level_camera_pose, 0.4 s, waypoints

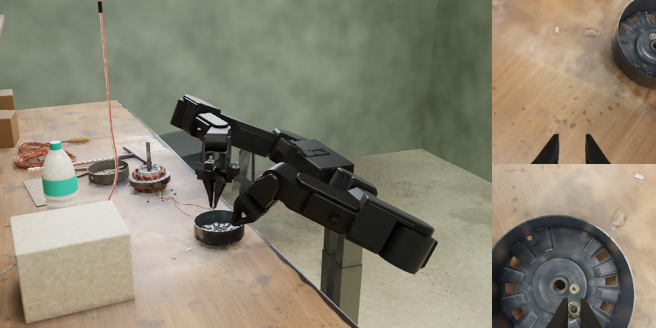R -90 648 1460, -6 87 -48, -99 1 14, 8. L -20 608 1271, -55 77 32, 51 1 86, 18. Base. Camera 750, 0 34 94, 100 0 0
R478662615494587452401501514008 L495652568445577532551501586018 B500500500

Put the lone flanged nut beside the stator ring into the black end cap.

R480662610494588453401501515000 B500500501
